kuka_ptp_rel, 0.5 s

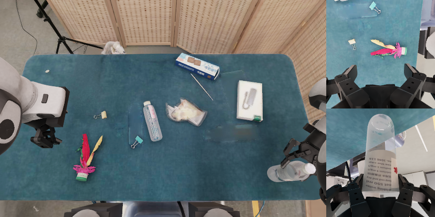R joints -22 15 -23 -128 -2 88 -51, 198 -488 169, -64 49 -59, -63 -77 4, 57. L joints 1 -42 0 -154 0 111 46, 320 254 313, -2 -1 -100, -100 0 2, 85. Camera 151 -47 873, 37 0 -93, -1 -100 0

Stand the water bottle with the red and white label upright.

R: PTP_REL {A1 0.08, A2 1.13, A3 0.10, A4 -0.19, A5 0.18, A6 1.44, A7 -0.01}
R: GRIP(16.9)
